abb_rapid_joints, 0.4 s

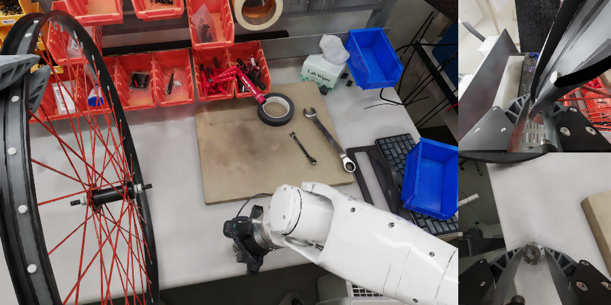R joints 38 -63 -49 -98 85 32 35, 427 -34 29, 4 33 -94, 99 -16 -1, 37. L joints -70 -11 26 -106 -29 -4 -35, 483 181 567, 79 -61 1, 1 0 -100, 13. Camera 270 6 771, 49 -2 -87, -4 -100 0
T_ROB_R: MoveAbsJ [38.0,-63.2,-49.2,-97.7,85.2,31.7,34.8], vmax, fine, tool0;
T_ROB_R: g_MoveTo 36.7;
T_ROB_L: MoveAbsJ [-69.9,-11.1,26.2,-106.2,-28.9,-3.7,-34.6], vmax, fine, tool0;
T_ROB_L: g_MoveTo 12.5;

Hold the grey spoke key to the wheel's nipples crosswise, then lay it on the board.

T_ROB_R: MoveAbsJ [42.7,-55.7,-46.3,-91.0,84.6,22.7,50.9], vmax, fine, tool0;
T_ROB_R: g_MoveTo 0.0;
T_ROB_L: MoveAbsJ [-69.7,-11.0,26.5,-106.0,-28.5,-3.9,-35.0], vmax, fine, tool0;
T_ROB_L: g_MoveTo 0.0;
